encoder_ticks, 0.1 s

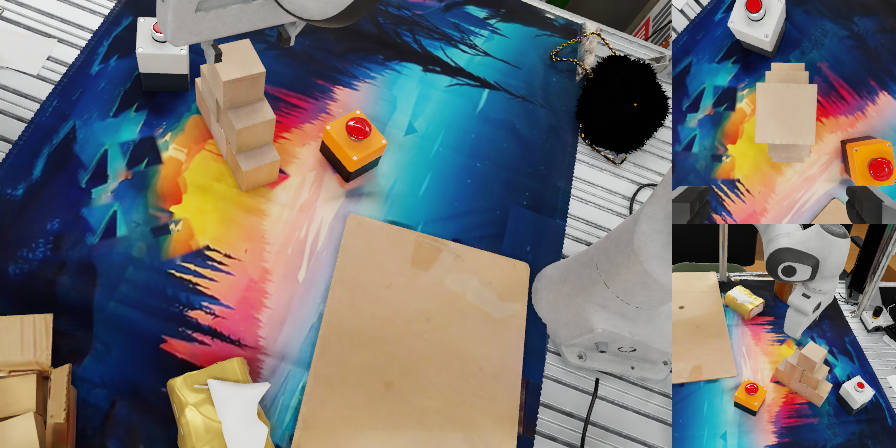R joints 1 5 -4 -126 2 132 84, 543 -22 247, 1 2 -100, -68 -73 -3, 76. Camera 372 437 737, 1 -49 -87, -93 -32 17
2064,2103,2002,613,2073,3544,3003,76

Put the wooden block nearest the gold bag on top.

2068,2094,2001,611,2053,3529,3031,78
